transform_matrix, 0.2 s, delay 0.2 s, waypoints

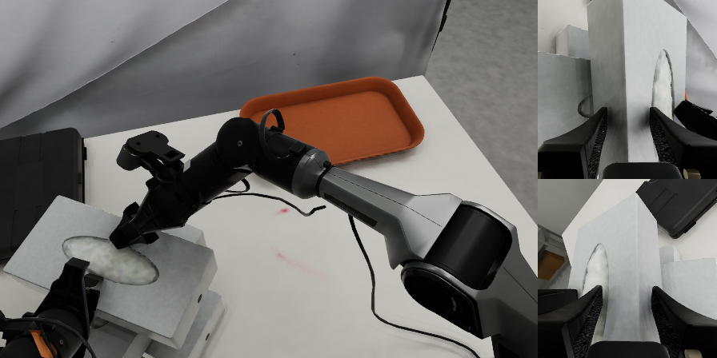R 370 117 200, 6 78 -62, 66 -50 -56, 50. L 289 185 192, 70 -21 -68, 53 -48 70, 43. Camera 29 18 733, 56 -17 -81, -28 -96 0
right matrix: 0.750 0.659 0.061 0.370 0.374 -0.497 0.783 0.117 0.546 -0.564 -0.619 0.200; gripper: 0.050
left matrix: 0.469 0.534 0.703 0.289 0.855 -0.475 -0.209 0.185 0.223 0.699 -0.679 0.192; gripper: 0.043

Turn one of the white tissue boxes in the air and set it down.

right matrix: 0.753 0.655 0.053 0.368 0.367 -0.486 0.793 0.119 0.545 -0.578 -0.607 0.204; gripper: 0.049
left matrix: 0.468 0.501 0.728 0.292 0.853 -0.472 -0.223 0.181 0.231 0.725 -0.648 0.200
